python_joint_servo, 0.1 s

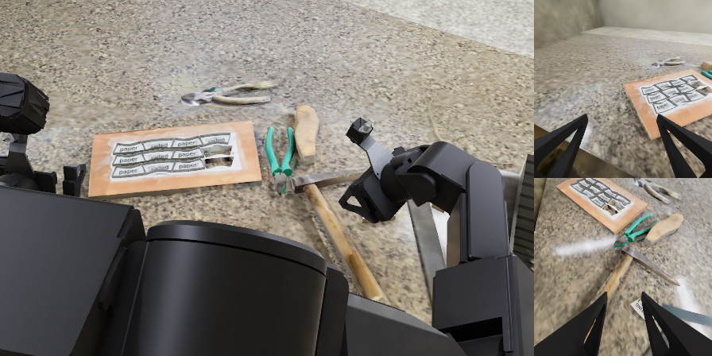R joints -26 38 15 -72 -45 61 53, 465 -276 76, 33 58 -74, 87 -49 1, 49. L joints -5 -4 0 105 5 0 -31, 442 213 68, 93 -2 -36, -2 -100 2, 99. Camera -195 -264 803, 67 13 -73, 19 -98 0
right.servo_j([-0.457, 0.669, 0.269, -1.261, -0.785, 1.064, 0.919])
right.gripper.move(0.049)
left.servo_j([-0.084, -0.072, 0.007, 1.825, 0.091, 0.007, -0.542])
left.gripper.move(0.099)

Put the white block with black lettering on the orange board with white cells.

right.servo_j([-0.593, 0.674, 0.362, -1.102, -0.764, 1.244, 0.929])
right.gripper.move(0.050)
